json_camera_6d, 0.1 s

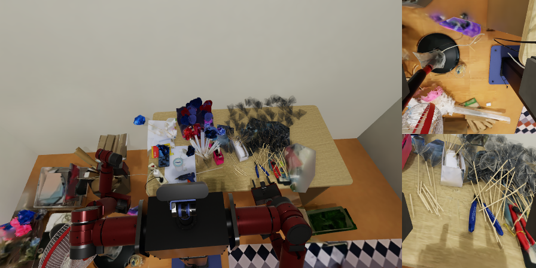R 363 284 1294, -7 -56 83, 95 -30 -13, 78. L -501 259 1304, 3 57 82, 100 -5 1, 78. Camera 1391, -1 -57 -82
{"right": {"position": [0.363, 0.284, 1.294], "rotation": [-0.317, -0.775, -0.547, 0.946, -0.298, -0.125], "gripper": 0.078}, "left": {"position": [-0.501, 0.259, 1.304], "rotation": [-0.049, -0.820, 0.570, 0.998, -0.055, 0.007], "gripper": 0.078}}

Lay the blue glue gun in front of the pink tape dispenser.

{"right": {"position": [0.360, 0.284, 1.296], "rotation": [-0.306, -0.779, -0.548, 0.950, -0.292, -0.115], "gripper": 0.078}, "left": {"position": [-0.501, 0.259, 1.304], "rotation": [-0.049, -0.820, 0.570, 0.998, -0.055, 0.007], "gripper": 0.078}}
